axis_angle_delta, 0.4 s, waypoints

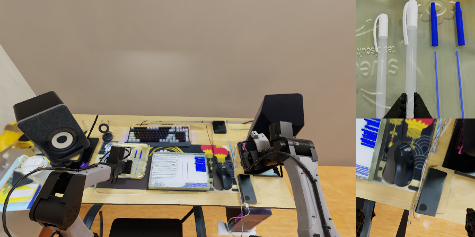R 284 -320 266, 38 11 -92, 23 -97 -2, 94. L 391 261 34, 58 -2 -81, -9 -100 -4, 9. Camera -92 1 886, 70 -2 -71, 1 -100 3

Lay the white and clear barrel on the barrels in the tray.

right position: 3.3 10.5 -6.1; rotation: 0.16 -0.11 0.98 37.5; gripper: 7.1
left position: -0.9 -2.3 7.5; rotation: 0.34 -0.36 -0.87 32.1; gripper: 0.1
